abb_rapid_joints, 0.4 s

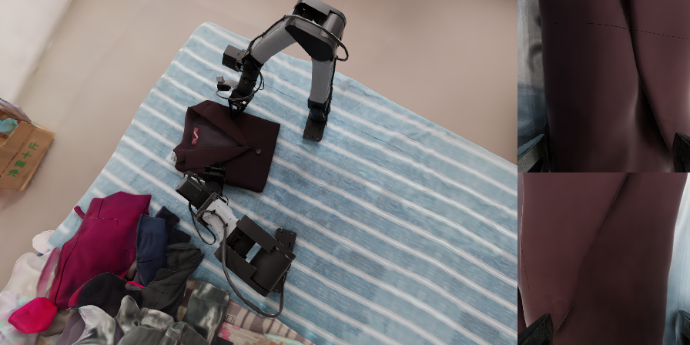R joints -7 101 46 -28 -42 -1, 300 -195 222, 18 66 -73, 1 -75 -67, 77. L joints -22 100 42 -4 31 -37, 292 59 225, 18 -64 -75, 5 -76 65, 78. Camera 99 181 1073, 6 -20 -98, -96 -29 0
T_ROB_R: MoveAbsJ [-7.5,101.1,46.4,-27.7,-42.3,-0.8], vmax, fine, tool0;
T_ROB_R: g_MoveTo 77.4;
T_ROB_L: MoveAbsJ [-22.1,99.8,42.2,-4.1,31.5,-36.7], vmax, fine, tool0;
T_ROB_L: g_MoveTo 77.5;

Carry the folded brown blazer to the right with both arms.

T_ROB_R: MoveAbsJ [-7.1,103.6,45.2,-23.5,-42.0,0.0], vmax, fine, tool0;
T_ROB_R: g_MoveTo 45.9;
T_ROB_L: MoveAbsJ [-22.4,101.6,40.6,1.6,30.5,-37.3], vmax, fine, tool0;
T_ROB_L: g_MoveTo 45.5;
